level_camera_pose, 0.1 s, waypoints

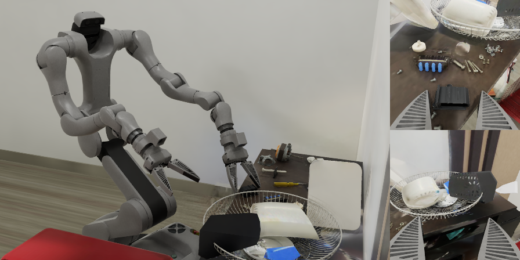R -36 668 1292, 67 43 -60, -66 -1 -75, 119. L 202 791 1515, 28 71 -65, -91 -1 -41, 94. Base. Camera 820, 0 34 94, 100 0 0
R491667573567543440434499425119 L551698629528571435409499459094 B500500500

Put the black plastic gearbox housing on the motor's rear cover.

L551698628528571435409499459095
